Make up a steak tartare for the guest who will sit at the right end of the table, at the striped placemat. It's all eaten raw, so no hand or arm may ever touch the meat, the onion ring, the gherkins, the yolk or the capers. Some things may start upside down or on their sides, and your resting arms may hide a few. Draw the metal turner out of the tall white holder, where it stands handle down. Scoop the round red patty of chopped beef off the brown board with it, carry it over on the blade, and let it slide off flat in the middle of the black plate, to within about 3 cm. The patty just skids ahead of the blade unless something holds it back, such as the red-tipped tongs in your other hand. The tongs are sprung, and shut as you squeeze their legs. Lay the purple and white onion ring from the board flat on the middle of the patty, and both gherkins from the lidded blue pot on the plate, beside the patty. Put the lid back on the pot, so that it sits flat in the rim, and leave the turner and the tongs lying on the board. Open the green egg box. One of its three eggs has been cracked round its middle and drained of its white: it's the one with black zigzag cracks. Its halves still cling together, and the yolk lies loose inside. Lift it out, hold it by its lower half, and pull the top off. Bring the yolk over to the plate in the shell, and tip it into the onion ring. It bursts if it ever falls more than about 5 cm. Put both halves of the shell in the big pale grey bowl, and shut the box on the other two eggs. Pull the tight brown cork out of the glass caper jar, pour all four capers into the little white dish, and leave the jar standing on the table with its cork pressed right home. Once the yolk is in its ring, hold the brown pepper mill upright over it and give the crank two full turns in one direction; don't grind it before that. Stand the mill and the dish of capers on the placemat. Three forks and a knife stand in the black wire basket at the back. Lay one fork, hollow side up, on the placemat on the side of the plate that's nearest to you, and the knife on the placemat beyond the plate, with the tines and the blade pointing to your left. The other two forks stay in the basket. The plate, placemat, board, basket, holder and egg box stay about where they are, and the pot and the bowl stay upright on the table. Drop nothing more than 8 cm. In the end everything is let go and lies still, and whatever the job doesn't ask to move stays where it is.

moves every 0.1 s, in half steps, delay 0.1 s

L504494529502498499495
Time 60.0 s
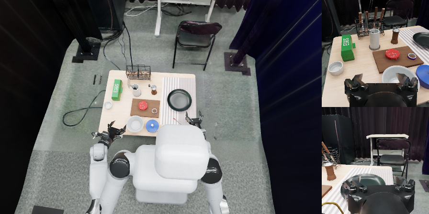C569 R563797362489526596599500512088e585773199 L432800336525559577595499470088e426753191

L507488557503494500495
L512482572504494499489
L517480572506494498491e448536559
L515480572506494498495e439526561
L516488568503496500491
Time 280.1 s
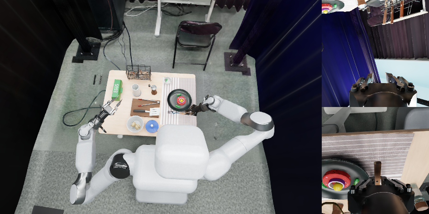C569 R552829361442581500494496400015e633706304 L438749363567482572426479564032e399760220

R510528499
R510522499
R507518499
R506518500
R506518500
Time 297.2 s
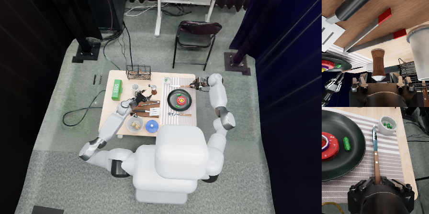C569 R566834428451583527503471596015e601753319 L481813404553550569421500561064e397770273

R500514494
R500510494
R499508496
R500508497500500500516
R500508497500500500516
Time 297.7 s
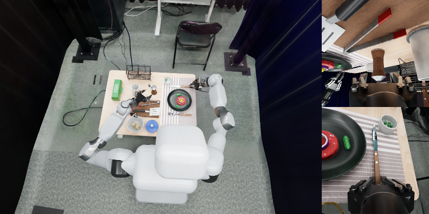C569 R566835428451583527503471596016e601753320 L481813404553550569421500561064e397770273

R500508494499500498513
R500506494
R500506494
R500508494
R500508494
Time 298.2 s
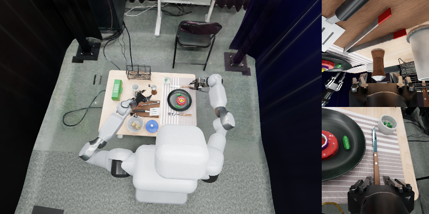C569 R566835428452583527503470595029e601753319 L481813404553550569421500561064e397770273

R500508494
R500508494
R500508494
R500508494
R500506497
R500504497
R500504497
R500504497
R500504497
R500504497
R500504497
R500504497
R500504497
R502504499
hold
L513510515
L523520530
L530524535
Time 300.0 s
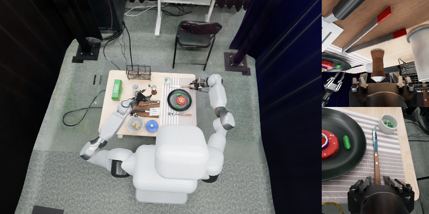C569 R566835428452583527503470595029e601753319 L483815407553550569421500561064e399772275

L526522530
L522518526
L517516520
L514512517
L509508508
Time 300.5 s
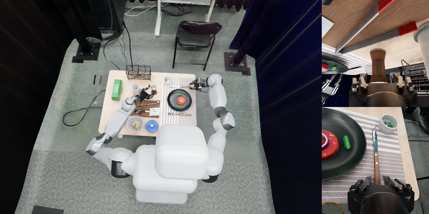C569 R566835428452583527503470595029e601753319 L487819413553550569421500561064e405775281

L508504506
L509506508
L511506509
L509506508
L509506508
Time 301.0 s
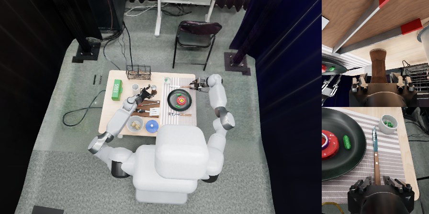C569 R566835428452583527503470595029e601753319 L489821415553550569421500561064e407776283

L509506508
L508504503500500500460
L504502502500500500460
L503500500500500500460
L502500499500500500462
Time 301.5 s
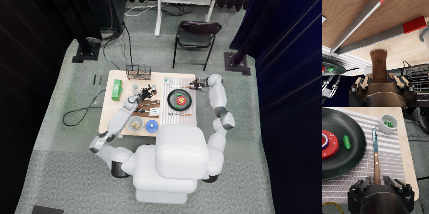C569 R566835428452583527503470595029e601753319 L490822417553550569421500561038e408777285

L502500499500500500462
L502500499500500500462
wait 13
R508482493 L500478500
R515460490 L500454500
R518430490503502503500 L501422504
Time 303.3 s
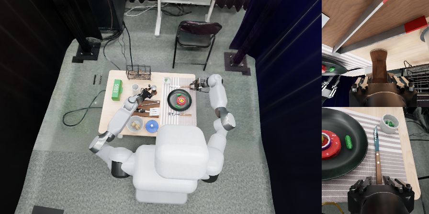C569 R568834425453584526503472596029e604753317 L491819415553551568421501561038e408776285

R512408492502502506500 L501404507
R497414481502504511500 L527420498
R481422474502506517500 L548448488e497490515
R477436467500506516500 L560468477e499492517
R474436470499508517505 L560476475
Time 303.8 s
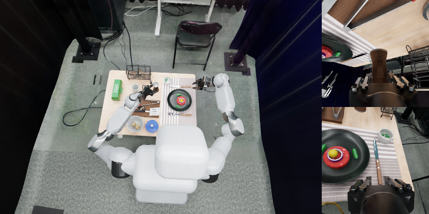C569 R568816418446580527511474596029e615753308 L497805413552550569420501560038e407775287

R468434467499508520505e540496460 L566482475
R471436467500508518500e541494459 L573484471
R474440464499508517500 L570488471e514502519
R469436461499508520500 L569488472e511496525
R473434465500508518500 L569484472
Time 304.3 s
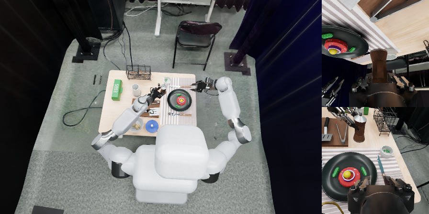C569 R560802408436571529523481596033e623754297 L513802407552550569420500560038e412777290

R473436465500508518500 L569484472
R471436464501508520500 L571484473e525504526
R473436463500510518500 L567486474e519496531
R473436463500510518506e525496455 L569484472
R473434463500508518506e523494456 L570484474
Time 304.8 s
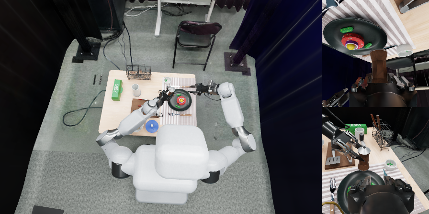C569 R554790399428561533533488594034e628755287 L528800401552550569420500560038e417778294

R478442466499508517500 L566486475e527498532
R484458479501504510500 L539490484e506484534
R488466484501504507500 L532490488
R488462486501506510500 L529492491
R490464485501504510500 L534492487e509486529
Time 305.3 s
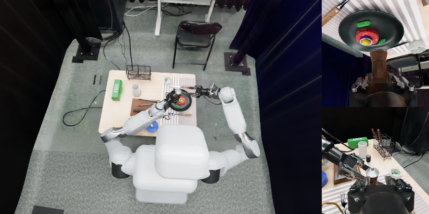C569 R549780391424553536540495592039e632755279 L540798396553550569420500560038e423779300

R492470488502504509500 L526492491e499478535
R493474492502504506500e515484487 L519492494
R495476494e516478491 L516494497
R496480495503500503500 L515494495e500482524
R495480497501502504500 L513496497e495476531
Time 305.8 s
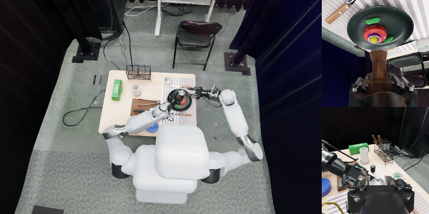C569 R547775387422549538542498591039e634753275 L546798393553550568420501561038e425777304

R497480497 L510494499
R497476497501502504500 L510496499
R499480498e513480494 L509496498
R501486502e512480495 L504498499e497482521
R501488504 L503498500e494482521
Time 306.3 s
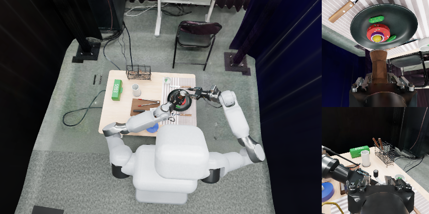C569 R546774386421548538544500590039e635752273 L548797392553550569421501561038e425775307

R498488504 L498496504
R498490504 L498496504
R500490503 L498496504
R500490503 L498498504
R501490504
R501490504
R501490504
R501490504
R501490504
R501490504
R501492504
R501492504
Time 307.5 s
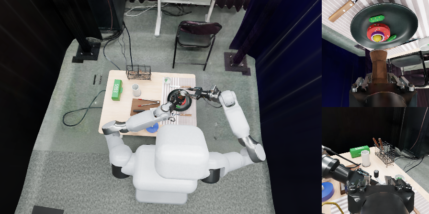C569 R546773386421548538543500590039e636751273 L548797392553550569421500561038e424772310

R500494503
hold
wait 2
R488512505
R475524508501500502500
R470530508
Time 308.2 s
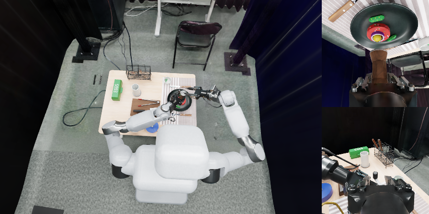C569 R544773387421547539544498590039e635752274 L548797392553550569421500561038e424772310

R475526508
R478520508e498498513
R484514509e502492511
R488514505
R493510504
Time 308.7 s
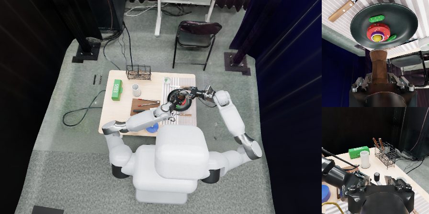C569 R539778389421546539544499590039e633754277 L548797392553550569421500561038e424772310

R493510504
R491510505
R488510505e504492507
R488510505e504490507
R497508503
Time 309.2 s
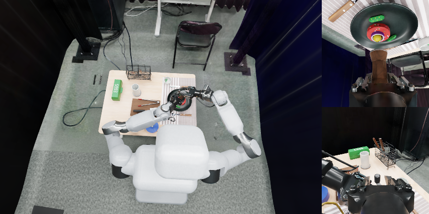C569 R536780391421546539544499590039e633754279 L548797392553550569421500561038e424772310

R500506500500500500494
R500504500500500500494
R500506500500500500488
R500506500499500498488
R502506499499500498488
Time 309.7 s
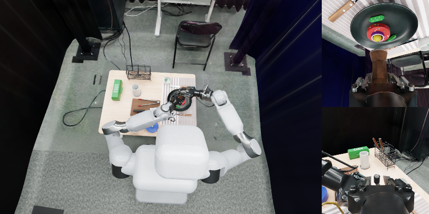C569 R536780391421546539544498590029e633754279 L548797392553550569421500561038e424772310

R499504498500500500488
R499504498500500500488
R502504499500500500489
R502504499500500500491
R500504500500500500494
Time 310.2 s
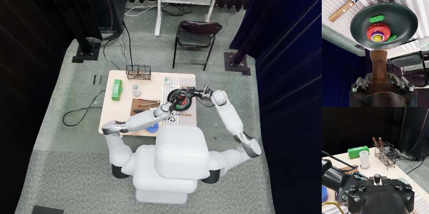C569 R535780391421546539544498590017e633754279 L548797392553550569421500561038e424772310

R500504500499500498494
R502504499499500498504
hold
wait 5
R501502492
R503502485
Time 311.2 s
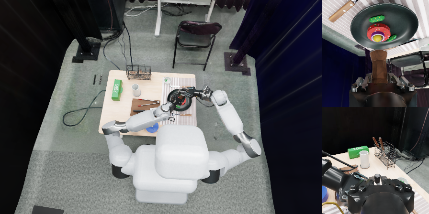C569 R536780391421547539544498590017e633753279 L548797392553550569421501561038e424772310

R509502477
R515502471
R525500473
R533500477e525468468
R541500489e523466475
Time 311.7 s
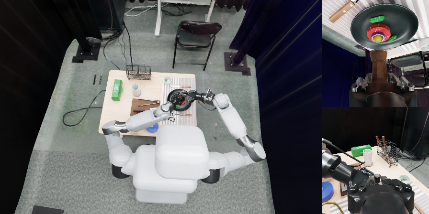C569 R539780384420547539543499590017e636750273 L548797392553550569421501561038e424772310

R544500496
R546502508
R547502518
R542502530
R537500537 L503498497
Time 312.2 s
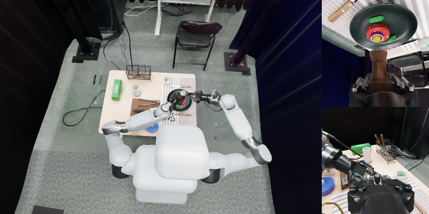C569 R550780384421547538543499590017e639745271 L548797393553550569420500560038e424772310

R525500542 L503498497
R514500544 L503498497
R502500546 L503498497
R495500544 L503498497
R483502538
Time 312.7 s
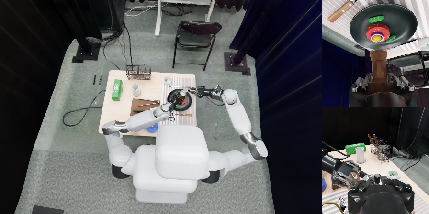C569 R552780395421547539543498590017e636748278 L548797392553550569420500561038e424772310

R478502535
R470502526
R465502520
R461502510
R460502503
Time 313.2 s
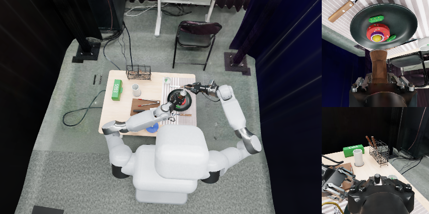C569 R544780400421547539543499590017e632751284 L548797392553550569420500561038e424772310

R462502490
R465502480
R471502470
R476502463
R485502458
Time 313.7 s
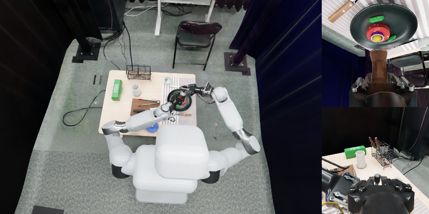C569 R537780396421547540544498590017e632752283 L548797392553550569421500561038e424772310

R492502454
R506502455e527474464
R516502460e528468462 L495500504
R526504469 L494502505
R534504476 L494502505
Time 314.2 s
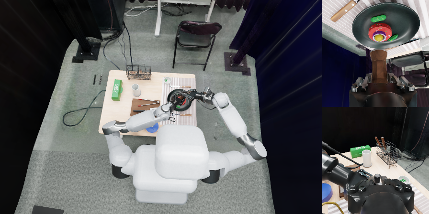C569 R538780385420547539543498590017e637748275 L549797392554550568421501561038e424773310

R542504487 L495502504
R547502499 L495500504
R547502512 L497500503
R548502522
R543502531
